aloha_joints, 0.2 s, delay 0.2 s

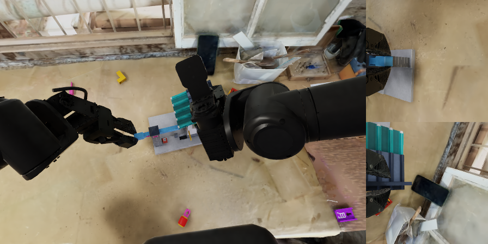R joints -135 -32 121 -132 -151 4 -75, 466 -75 228, 74 -12 -67, 17 -92 34, 19. L joints -80 67 -66 -130 -127 -67 47, 385 146 126, 6 -48 -87, 98 18 -4, 18. Camera 164 16 718, 40 -3 -91, -7 -100 0
[-1.400, 1.163, -1.156, -2.268, -2.218, -1.178, 0.817, 0.19, -2.358, -0.562, 2.116, -2.307, -2.631, 0.063, -1.313, 0.20]

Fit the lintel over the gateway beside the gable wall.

[-1.400, 1.110, -1.146, -2.254, -2.192, -1.215, 0.779, 0.15, -2.358, -0.562, 2.116, -2.307, -2.631, 0.063, -1.313, 0.20]
